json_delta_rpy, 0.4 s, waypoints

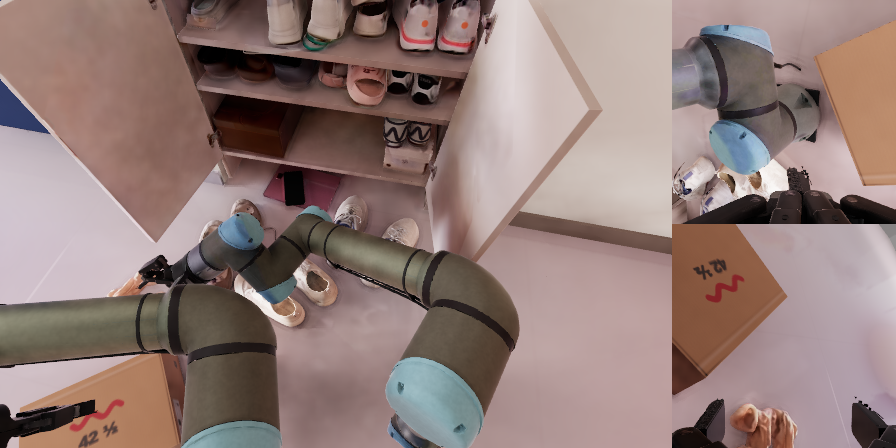R 123 417 317, -23 77 -60, 37 64 68, 88. L -101 467 357, 30 -50 -81, 0 85 -53, 0. Camera -139 7 1063, 53 0 -85, 1 -100 0

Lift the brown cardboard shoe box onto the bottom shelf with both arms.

{"right": {"position": {"x": -3.6, "y": 27.9, "z": -57.5}, "rotation": {"roll": -1.8, "pitch": 0.1, "yaw": 8.2}}, "left": {"position": {"x": -40.0, "y": -17.2, "z": -60.8}, "rotation": {"roll": -4.4, "pitch": -0.5, "yaw": 9.1}}}
